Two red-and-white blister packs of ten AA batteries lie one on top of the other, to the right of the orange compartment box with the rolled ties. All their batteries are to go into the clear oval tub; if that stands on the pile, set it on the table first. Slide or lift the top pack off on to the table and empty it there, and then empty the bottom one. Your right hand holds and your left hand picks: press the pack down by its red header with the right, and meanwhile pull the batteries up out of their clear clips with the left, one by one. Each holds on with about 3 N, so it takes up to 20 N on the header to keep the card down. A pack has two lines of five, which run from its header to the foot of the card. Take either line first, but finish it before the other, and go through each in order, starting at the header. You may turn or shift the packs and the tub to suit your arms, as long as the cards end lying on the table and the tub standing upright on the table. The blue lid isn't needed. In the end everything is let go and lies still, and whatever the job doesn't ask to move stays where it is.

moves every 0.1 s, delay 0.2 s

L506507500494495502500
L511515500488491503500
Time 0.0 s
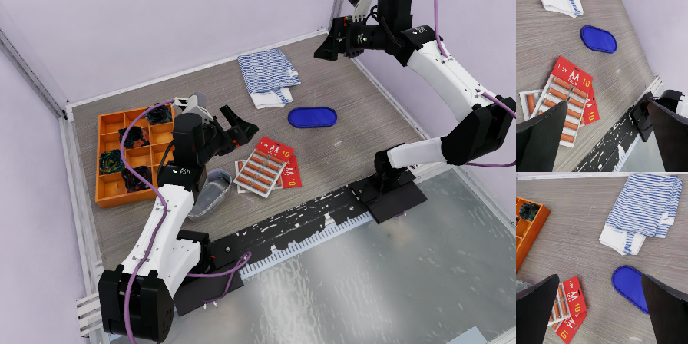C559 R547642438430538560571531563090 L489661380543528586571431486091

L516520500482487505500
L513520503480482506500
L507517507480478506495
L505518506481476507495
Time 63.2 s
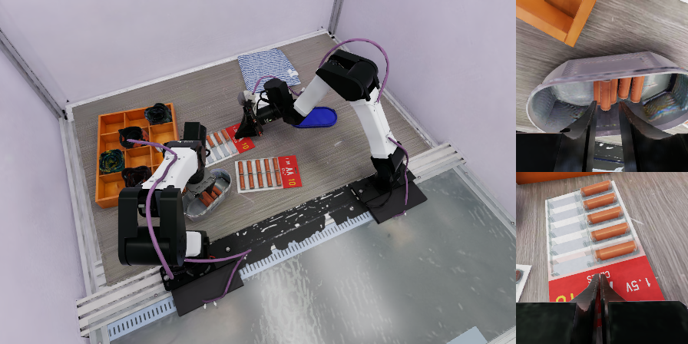C559 R479713415407524472475513596000 L459703358483594530570490571023

R526553485487503479500 L507465530509506499500
R526553485487503479500 L510472544506507499500
R526553486487504479500 L511481548505509499500
R526553486487504479500 L512496548503510499500
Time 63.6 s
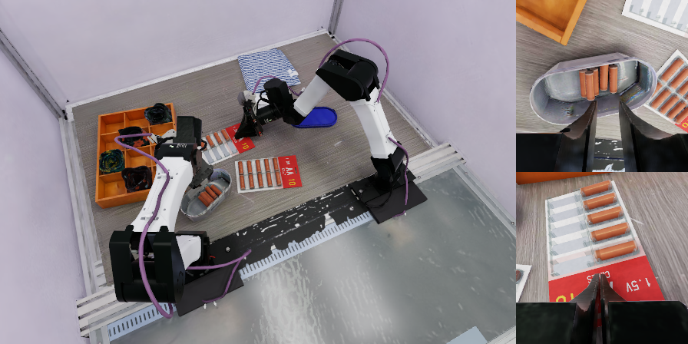C559 R479713415407524472475513596000 L459692365484589543570480568023

R526553486487503479500 L512503549502511499500
R526553486487504479500 L514505551502511498500
R526553486487504479500 L515506554501511498500
R526553485487503479500 L515506554502511498500
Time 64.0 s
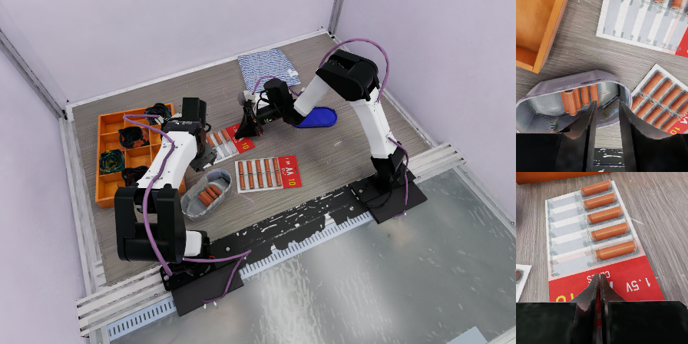C559 R479713415407524472475513596000 L461695377485591539574484565023

R527553486487504479500 L515505554502511498500
R526553486487504479500 L514505553502511497500
R526553486487504479500 L514505552501512497500
R526553486487504479500 L514506552500512497500
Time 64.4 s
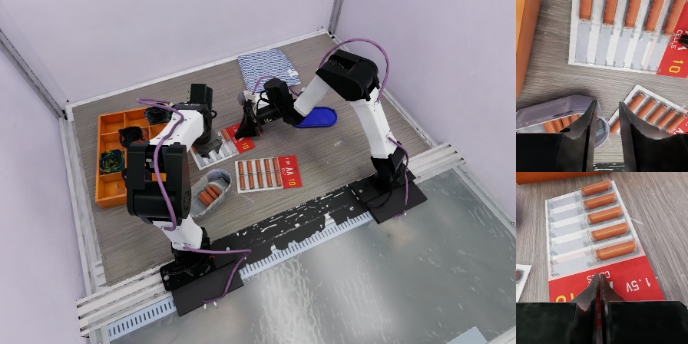C559 R479713415407524472475513596000 L464699391488592537578486561023

R527553487487504479500 L515507551499512497500
R526553486487504479500 L515507549499511498500
R526553486487504479500 L513508543498511498500
R526553486487503479500 L511507534497511498500
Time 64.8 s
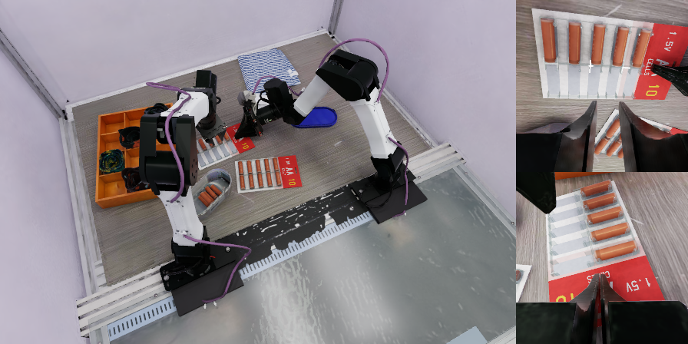C559 R479713415407524472475513596000 L466703407492593537582485556023

R527553487487504479500 L508506526496510498500
R526553487487504479500 L506505519496509498500
R526553486487503479500 L505504515496508498500
R526553485487503479500 L504502508497507498500
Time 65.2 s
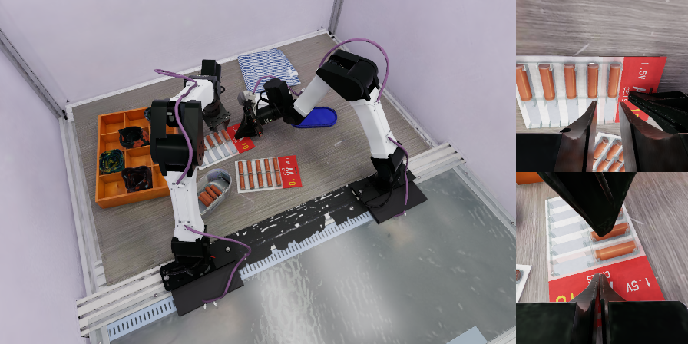C559 R479713415407524472475513596000 L468706419494593536585486551023

R526553486487504479500 L505504502496506498500
R526553485487503479500 L505506498496505498500
R526553486487503479500 L505507498496504498500
R526553486487504479500 L506509499496504498500
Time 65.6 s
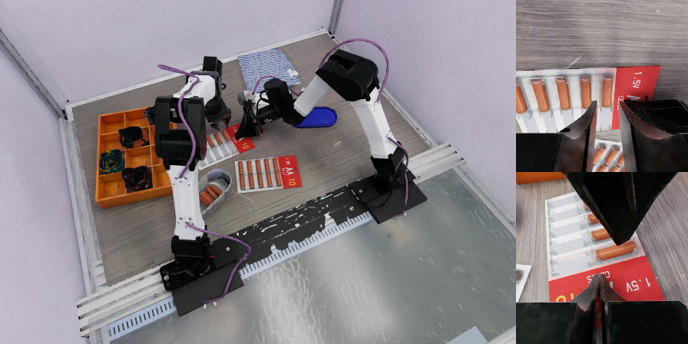C559 R479713415407524472475513596000 L469707421495594534586487549023

R526553486487504479500 L506509499496504498500
R526553485487503479500 L507508499496504498500
R526553486487504479500 L507504499497504498500
R526553486487504479500 L507501499498503498500
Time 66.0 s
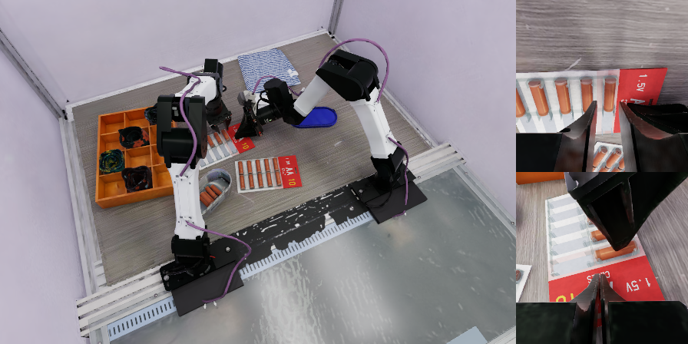C559 R479713415407524472475513596000 L469711420494595531586489549023

R526553486487504479500 L506499500499503497500
R526553486487504479500 L506498500499503497500
R526553486487504479500 L505498500499503497500
R527553486487504479500 L505498500499503497500
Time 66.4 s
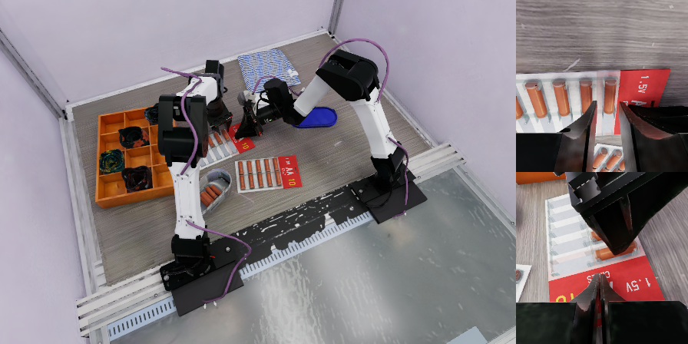C559 R479713415407524472475513596000 L469711420494595530587490549023

R527553487487504479500 L504498500500503498500
R527553487487504479500 L503500500
R526553486487504479500 L501501499
R526553486487503479500
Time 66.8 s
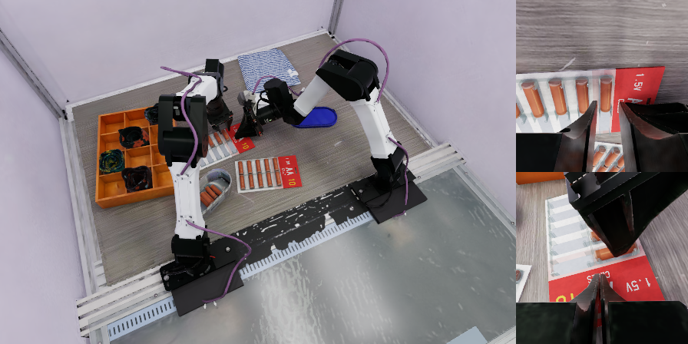C559 R479713415407524472475513596000 L470711420497595530587488548023

R526553486487503479500
R526553486487504479500
R526553485487503479500
R526553485487503479500 L501508497498500501500
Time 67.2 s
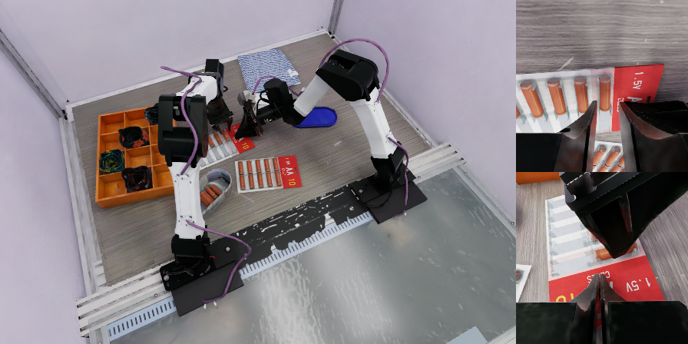C559 R479713415407524472475513596000 L471711420498595530588488546023

R526553486487504479500 L503516495496501501500
R526553486487504479500 L503521495495501501500
R526553486487503479500 L502523494494501501500
R526553486487504479500 L501518497496500501500
R526553486487504479500 L500511499
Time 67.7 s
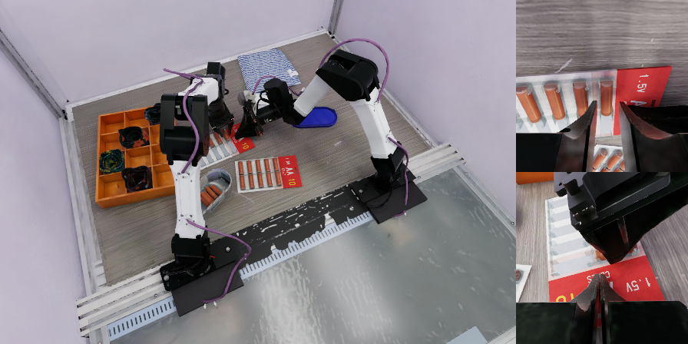C559 R479713415407524472475513596000 L471716419498597525588490546023

R526553486487503479500 L500511499498500501484
R527553487487504479500 L500510499499500501484
R526553486487504479500 L501510499499500500489
R526553485487503479500 L498510498498499501494
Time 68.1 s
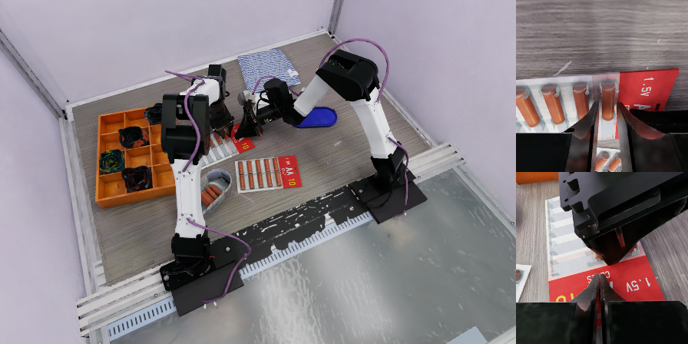C559 R479713415407524472475513596000 L472716419498597525588490546013

R526553486487503479500 L498510498498499501494
R526553486487504479500 L498510498498499501494
R526553486487504479500 L499500503500499501490
R526553485487503479500 L500490507502499501490
R526553486487504479500 L500478508505499500490
R526553486487504479500 L501466510507499500490
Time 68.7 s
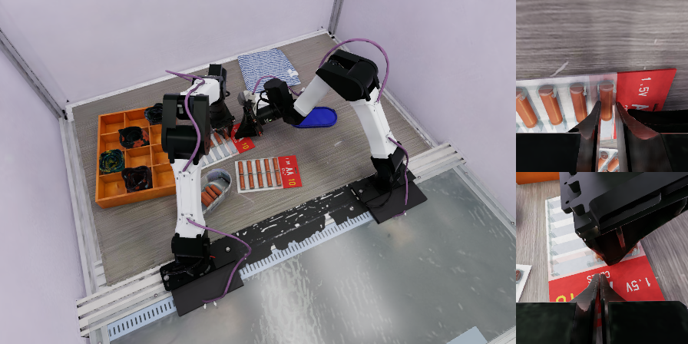C559 R479713415407524472475513596000 L472716419498597524588491546013

R526553486487504479500 L497455494511497500490
R526553487487504479500 L493443479514495500490
R527553487487504479500 L489434462517493500490
R526553486488504479500 L486430452518491500490
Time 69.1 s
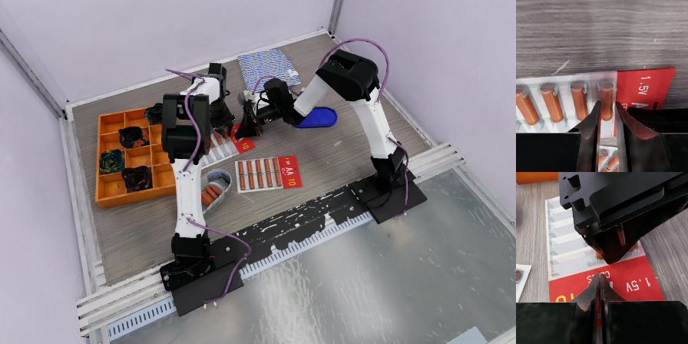C559 R479713415407524472475513596000 L471713418498596527588489546013

R526553486488504479500 L485442460518489501490
R526553486487504479500 L486458465516489501490
R527553487487504479500 L485475466511488501490
R527553487488504479500 L484486463508488501490
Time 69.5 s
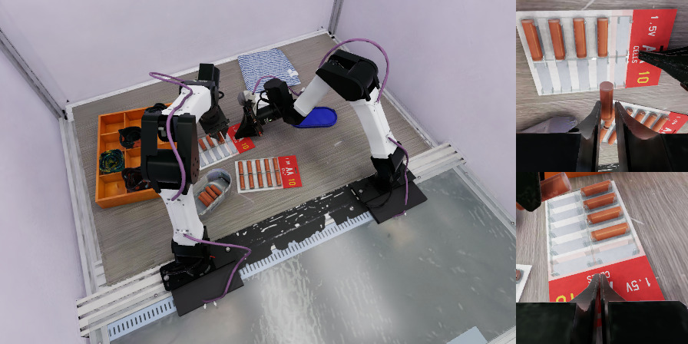C559 R479713415407524472475513596000 L469695401497592538586484548013

R526553486488504479500 L483489462507488501490
R526553486488504479500 L482489462508488501490
R526553487487504479500 L482489462508487501490
R527553487487504479500 L482491462507487501490
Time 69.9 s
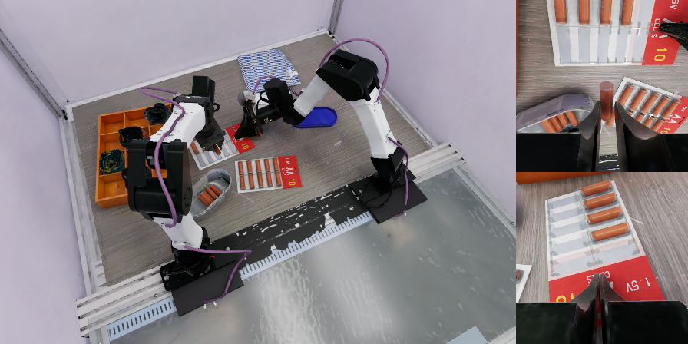C559 R479713415407524472475513596000 L466694387494592539583483553013

R527553487488504479500 L482493461506487502490
R526553486488504479500 L482495458505488502490
R526553486488504479500 L482498453503488502490
R526553487487504479500 L481499451503488501490
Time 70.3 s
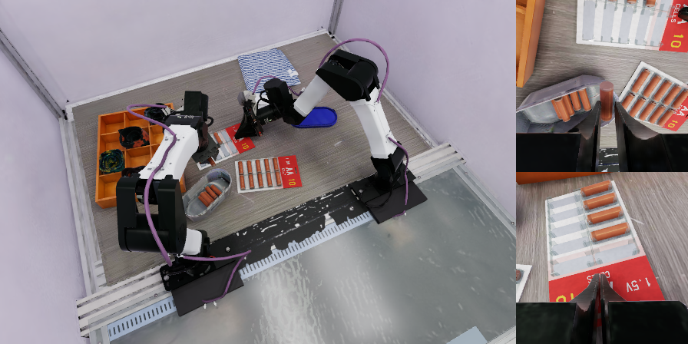C559 R479713415407524472475513596000 L463692375490589544579480558013

R527553487487504479500 L481500451502487501490
R527553487487504479500 L482509452498488502490
R526553486488504479500 L484518453495489502490
R526553486488504479500 L488533466487492502490
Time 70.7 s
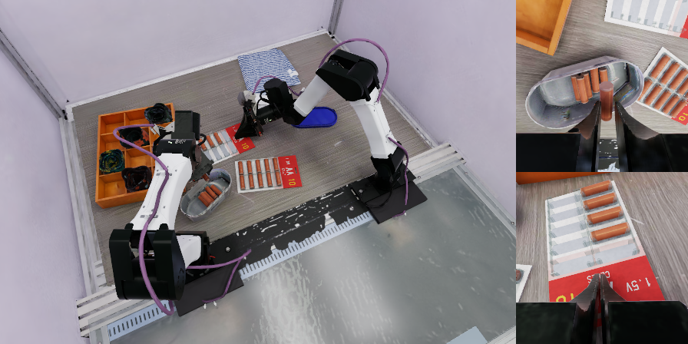C559 R479713415407524472475513596000 L459691362487587547575478563013

R526553486487504479500 L491543478482493501490
R527553487487504479500 L494546491479495501490
R527553487488504479500 L495551496478495501490
R526553487488504479500 L495537501486495501490
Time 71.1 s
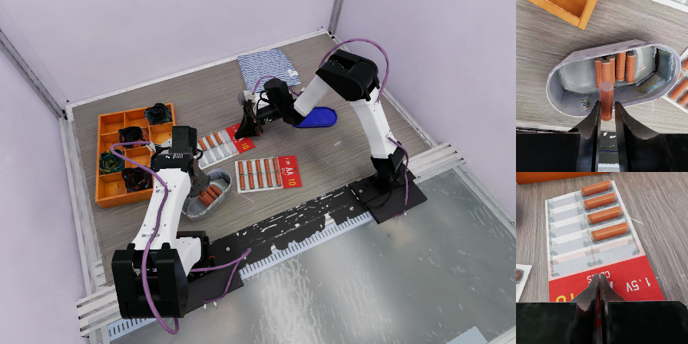C559 R479713415407524472475513596000 L457700353485594531573489568013

R526553486488504479500 L494522504493495502490
R526553487487504479500 L494507507501495502514
R526553487487504479500 L494502506503495502510
R527553487487504479500 L494499505503495502509
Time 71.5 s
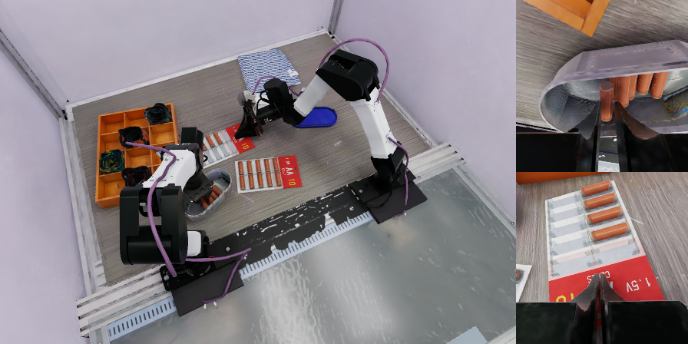C559 R479713415407524472475513596000 L458711352485598513573502568014

R526553486488504479500 L494499504503495502500
R526553486488504479500 L494499503503496502500
R526553486488504479500 L495499503503496502500
R527553487488504479500 L495485503510496502500
